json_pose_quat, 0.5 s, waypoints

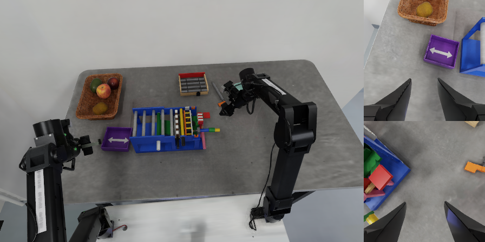R 425 -209 103, 18 42 -89, 65 -73 -21, 55. L 233 349 226, 58 8 -81, 16 -99 2, 35. Camera -134 23 865, 57 -4 -82, -8 -100 -1
{"right": {"position": [0.425, -0.209, 0.103], "rotation": [0.172, -0.916, -0.325, -0.158], "gripper": 0.055}, "left": {"position": [0.233, 0.349, 0.226], "rotation": [0.016, -0.949, -0.077, -0.306], "gripper": 0.035}}

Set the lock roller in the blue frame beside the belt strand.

{"right": {"position": [0.457, -0.201, 0.092], "rotation": [0.104, -0.976, -0.152, -0.118]}, "left": {"gripper": 0.034}}
